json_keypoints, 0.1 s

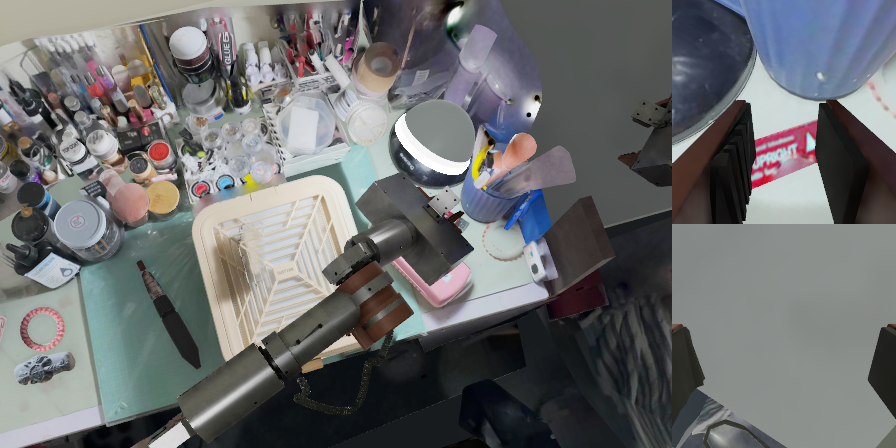R 461 -438 105, 30 2 -95, 63 -76 18, 72. L 468 -161 30, 26 -63 -73, -93 -38 -1, 26. Camera 218 88 1021, 27 -9 -96, -32 -95 0
{"right": {"points": [424.8, -440.5, 219.0, 432.4, -403.4, 96.3, 490.1, -472.8, 113.2]}, "left": {"points": [436.4, -85.3, 118.1, 446.3, -169.3, 29.8, 489.2, -151.9, 30.2]}}

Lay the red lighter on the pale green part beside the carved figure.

{"left": {"points": [411.5, -96.1, 114.9, 424.5, -181.2, 28.1, 466.9, -162.2, 28.3]}}
